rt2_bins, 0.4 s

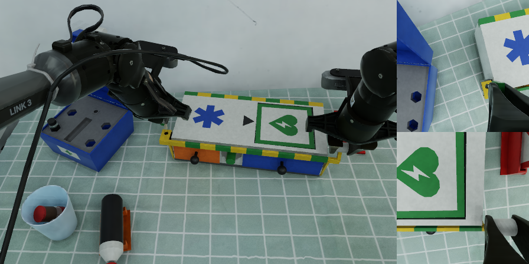R 380 -208 92, 24 -4 -97, -17 -99 0, 22. L 439 108 123, 41 -18 -90, -41 -91 0, 7. Camera 10 22 557, 66 3 -75, 0 -100 -4

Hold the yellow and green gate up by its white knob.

0 128 128 128 128 128 128 255 127 129 121 130 133 128 255
